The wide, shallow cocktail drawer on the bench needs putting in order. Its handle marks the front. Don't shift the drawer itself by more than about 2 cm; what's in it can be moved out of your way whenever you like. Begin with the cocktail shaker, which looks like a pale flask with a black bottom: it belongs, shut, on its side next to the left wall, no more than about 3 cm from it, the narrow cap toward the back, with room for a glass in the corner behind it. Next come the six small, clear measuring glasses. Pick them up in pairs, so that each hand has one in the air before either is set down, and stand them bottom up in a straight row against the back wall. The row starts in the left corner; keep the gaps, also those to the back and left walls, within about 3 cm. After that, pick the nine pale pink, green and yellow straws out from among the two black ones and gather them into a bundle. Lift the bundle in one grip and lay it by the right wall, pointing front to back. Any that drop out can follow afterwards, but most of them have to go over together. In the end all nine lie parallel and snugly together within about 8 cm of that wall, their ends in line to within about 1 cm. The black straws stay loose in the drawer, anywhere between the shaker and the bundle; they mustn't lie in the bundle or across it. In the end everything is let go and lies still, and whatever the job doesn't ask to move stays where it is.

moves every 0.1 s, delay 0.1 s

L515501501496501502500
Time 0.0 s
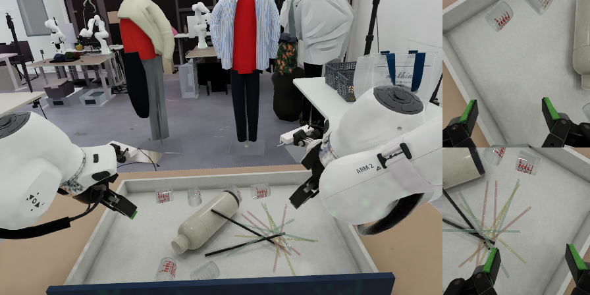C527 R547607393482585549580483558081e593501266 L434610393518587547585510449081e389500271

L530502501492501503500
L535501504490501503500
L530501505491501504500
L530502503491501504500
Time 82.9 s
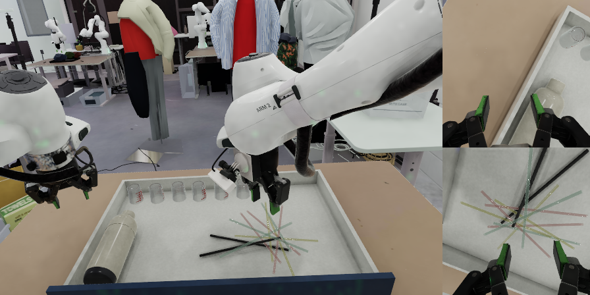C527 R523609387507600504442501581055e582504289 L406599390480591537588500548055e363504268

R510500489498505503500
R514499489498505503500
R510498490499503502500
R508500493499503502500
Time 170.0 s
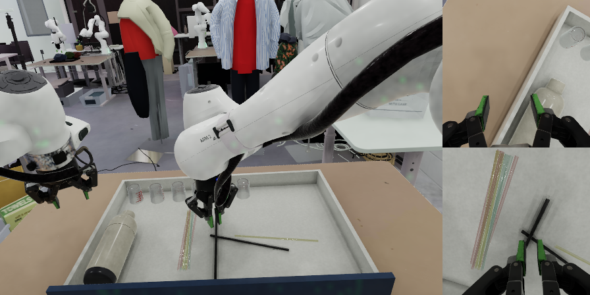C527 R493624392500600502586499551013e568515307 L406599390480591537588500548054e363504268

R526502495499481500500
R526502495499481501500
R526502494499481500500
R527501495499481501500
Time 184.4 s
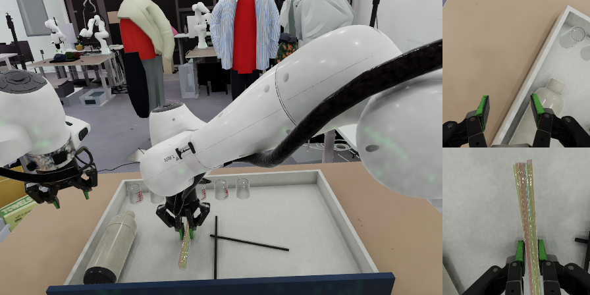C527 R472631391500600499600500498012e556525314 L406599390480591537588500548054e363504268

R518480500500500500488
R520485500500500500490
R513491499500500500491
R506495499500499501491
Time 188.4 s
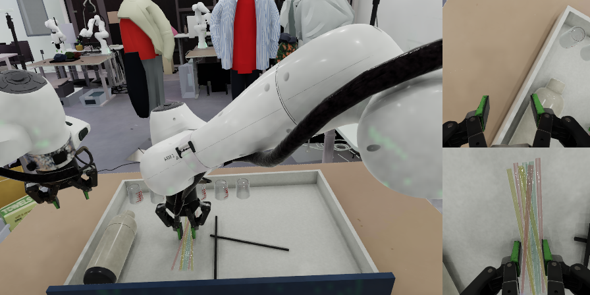C527 R472633391500600499600500499026e555526314 L406599390480591537588500548054e363504268

R500500500500500500509
R500500500500500500507
hold
hold
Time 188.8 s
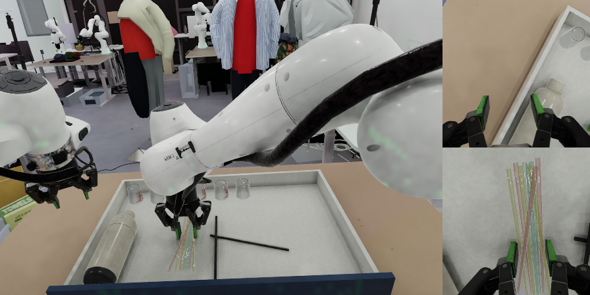C527 R472633391500600499600500499035e555526314 L406599390480591537588500548054e363504268

hold
R500496500
R500492500
R500485500
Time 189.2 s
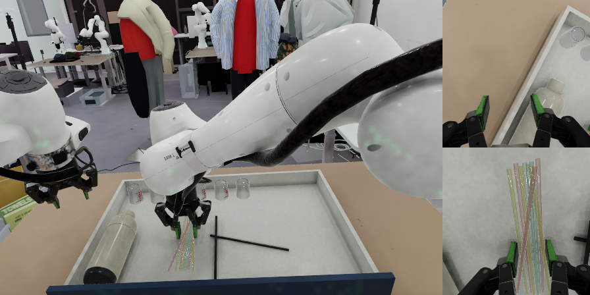C527 R472631391500600499600500499035e555525314 L406599390480591537588500548054e363504268

R500481500
R500487500
R500496499
R499503499
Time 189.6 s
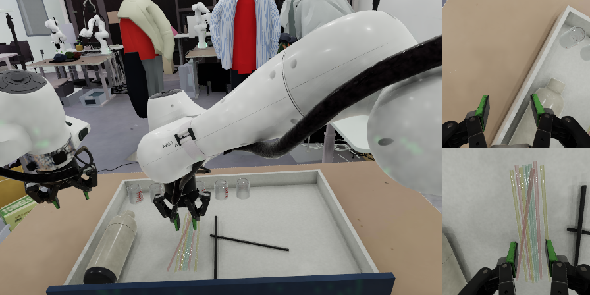C527 R473626391500600500600500499035e556524313 L406599390480591537588500548054e363504268

R498502500
hold
hold
hold
R499502501499500500511
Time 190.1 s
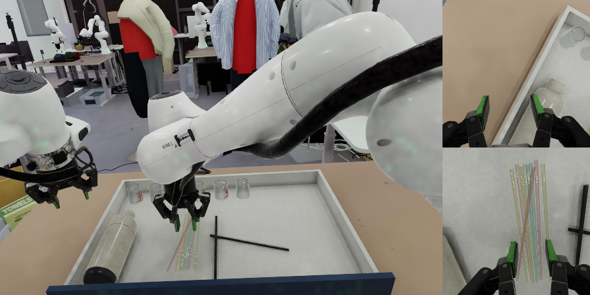C527 R472626391500600499600500499035e556524313 L406599390480591537588500548054e363504268

R499502501500501500511
R499502501500501500508
hold
hold
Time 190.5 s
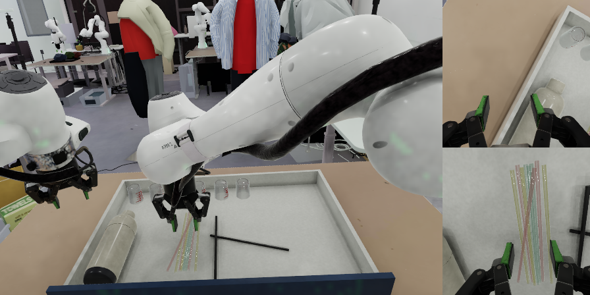C527 R472627391500600499600500498046e555525313 L406599390480591537588500548054e363504268

hold
R502503499500502500516
R503505499500504500516
R503505498500504500513
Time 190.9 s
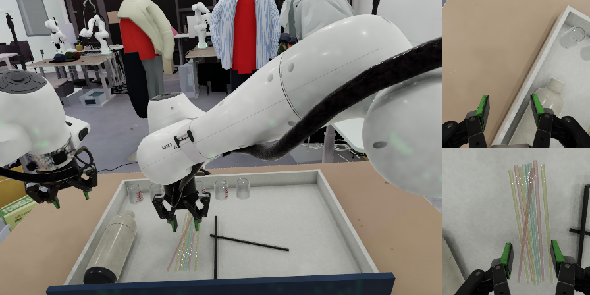C527 R472628391500600499600500495058e555525313 L406599390480591537588500548054e363504268

R502505499
R502505498500502500500
R502505499
R500505499
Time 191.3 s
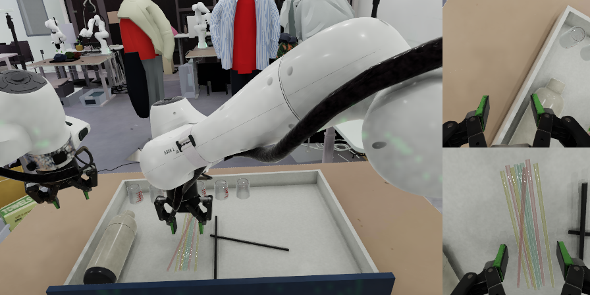C527 R473630391500600499600500492062e555525313 L406599390480591537588500548054e363504268

R499506500
R500506500
R500507500
R500506500
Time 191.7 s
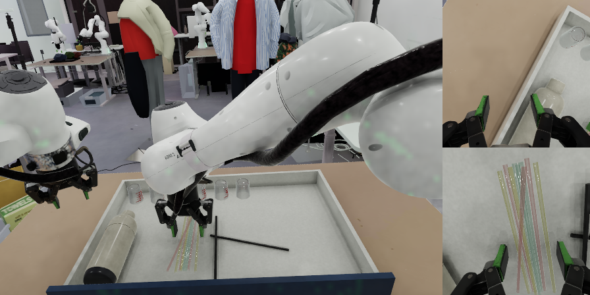C527 R473633391500600499600500492062e555526314 L406599390480591537588500548054e363504268

R500506500
R500505500
R500503500
R500503500
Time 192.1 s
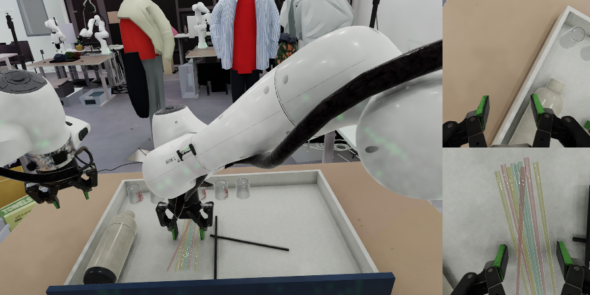C527 R473634391500600499600500492062e554526314 L406599390480591537588500548054e363504268

R500503500
R500504500
R500503500
R500503500
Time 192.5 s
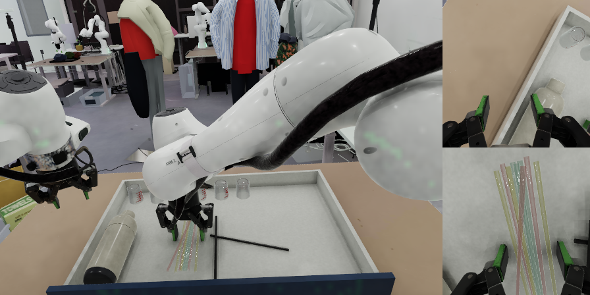C527 R473636390500600499600500492062e554526314 L406599390480591537588500548054e363504268

R500503500
R500504500
R500500500
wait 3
R500500500500500500492
R500500500500500500492
R500500500500500500487
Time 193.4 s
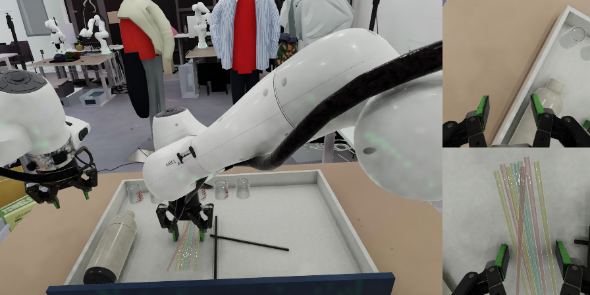C527 R473635391500600499600500492054e554526314 L406599390480591537588500548054e363504268

R500500499500500500492
R500500499500500500486
R501498499500500500492
R501497499500500500486
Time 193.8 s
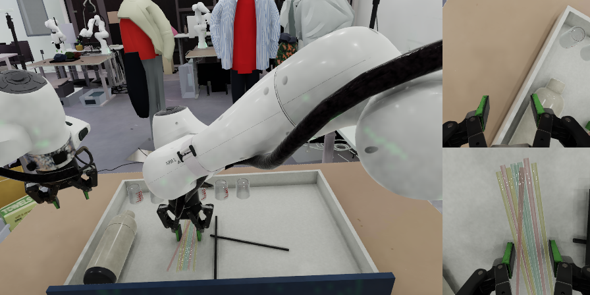C527 R473635391500600499600500492038e554526314 L406599390480591537588500548054e363504268

R500498499499500500492
R500498499499500500486
R500498499500500500492
R500498500500500500471
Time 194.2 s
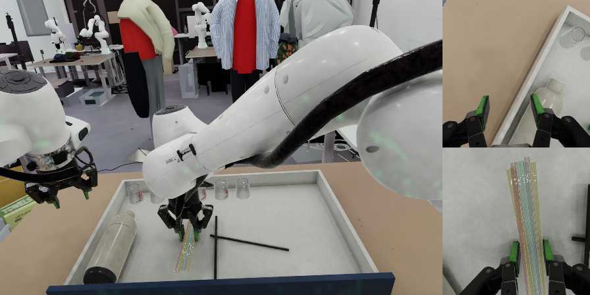C527 R473633391500600499600500492022e555526314 L406599390480591537588500548054e363504268

R501502499500500500478
R500499501500500500480
R501501500500500500483
R501502500500500500486
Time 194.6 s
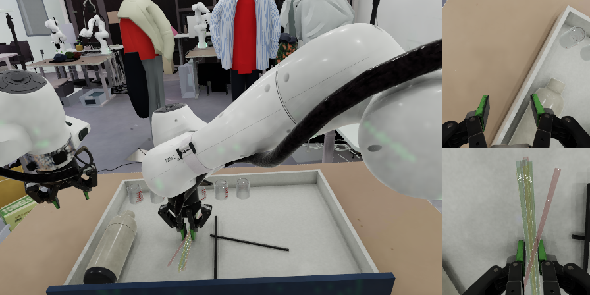C527 R473633390500600499600500492014e555526313 L406599390480591537588500548054e363504268

R501502500500500500487
R501502500500500500487
R501502500
R501502500
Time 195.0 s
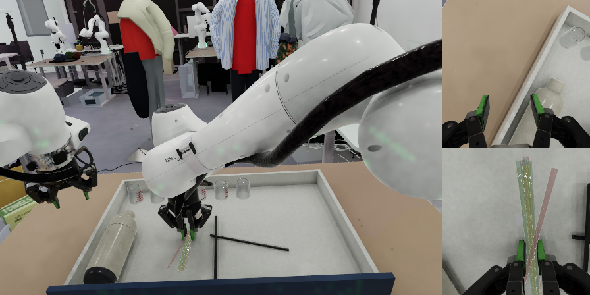C527 R473633390500600499600500492013e555526313 L406599390480591537588500548054e363504268

R501502500
R501502500
R501502500
R501502500
R501502500
R501502500500500500532
R501501500500500500532
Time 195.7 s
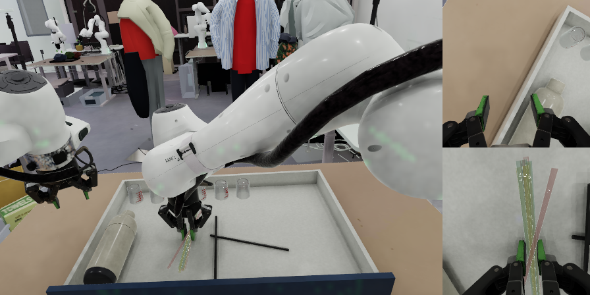C527 R473633390500600499600500492014e555526313 L406599390480591537588500548054e363504268

R501501500500500500531
R500498501500500500522
R501498500499500500512
hold
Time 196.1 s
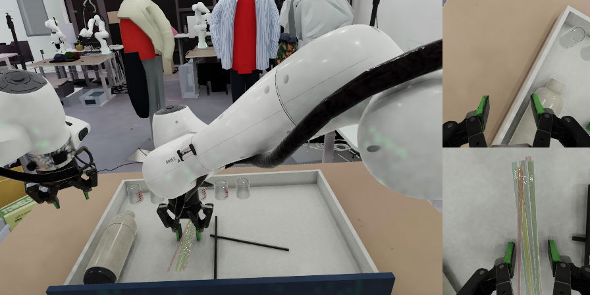C527 R473634391500600499600500492045e555526313 L406599390480591537588500548054e363504268

R500492500
R499485499
R500479499
R501480499
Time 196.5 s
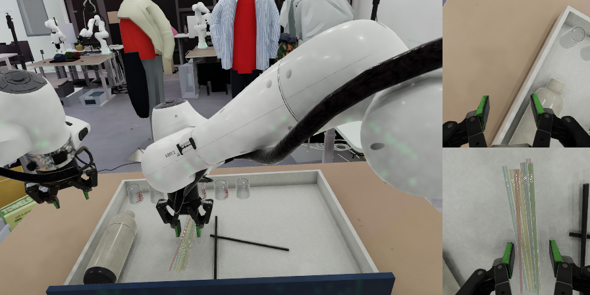C527 R473629391500600499600500492045e555525313 L406599390480591537588500548054e363504268

R501490499
R500498499
hold
hold
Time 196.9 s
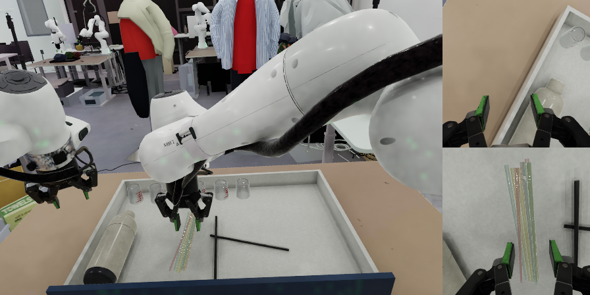C527 R474626390500600498600500492045e556524312 L406599390480591537588500548054e363504268

hold
hold
R499503501500500500518
R499506501500500499518
R499507501500500499515
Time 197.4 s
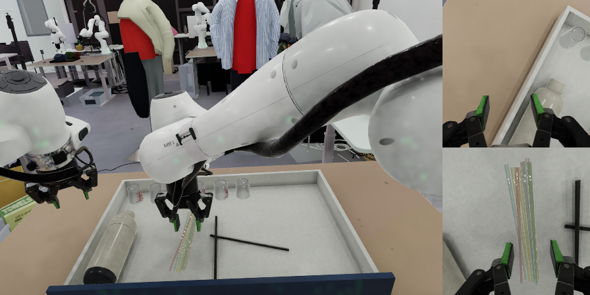C527 R473627390500600498600500492057e556524312 L406599390480591537588500548054e363504268

R500503501501500500506
hold
hold
hold
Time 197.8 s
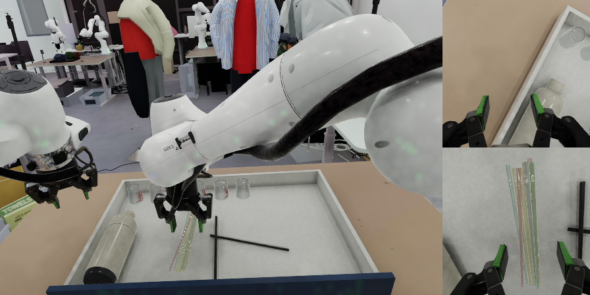C527 R473628390500600499600500492063e555525313 L406599390480591537588500548054e363504268

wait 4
R498502500
R496505500500501499500
R496506501
R496506502
R498506502
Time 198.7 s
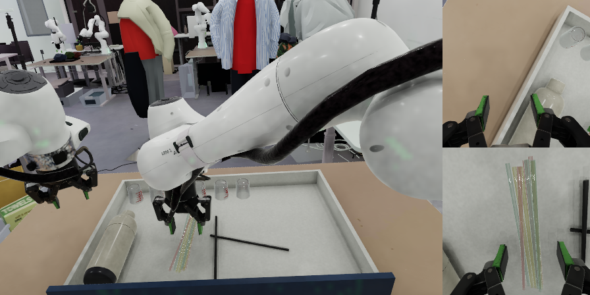C527 R472630391501600499600499491063e554525313 L406599390480591537588500548054e363504268

R498505501
R498506501
R498506501
R499506501
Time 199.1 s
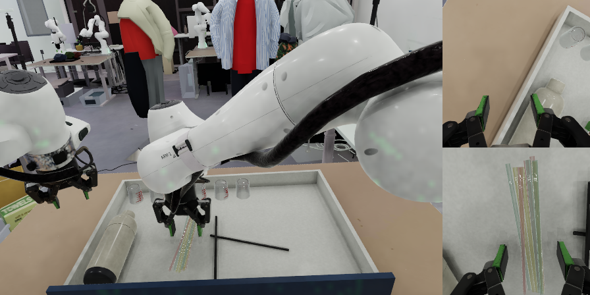C527 R472632391501600499600499491063e554526314 L406599390480591537588500548054e363504268

R499507501
R499507501
R499505500
R499504500
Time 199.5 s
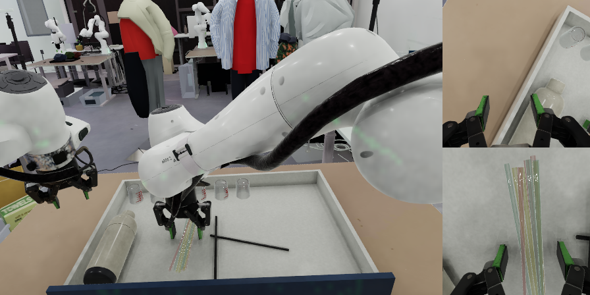C527 R472634391501600499600499491063e553527314 L406599390480591537588500548054e363504268

R499503501
R500503501
R499504501
R499504500
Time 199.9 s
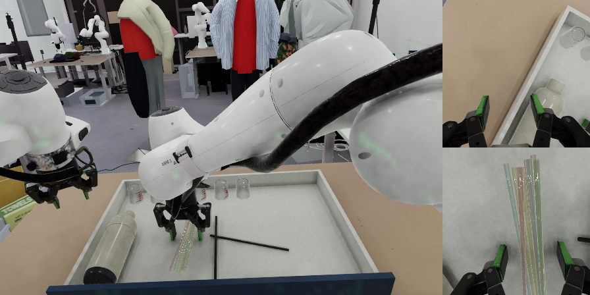C527 R472635391501600499600499491063e553527314 L406599390480591537588500548054e363504268

R499504501
R499504501
R500504501
R500500500
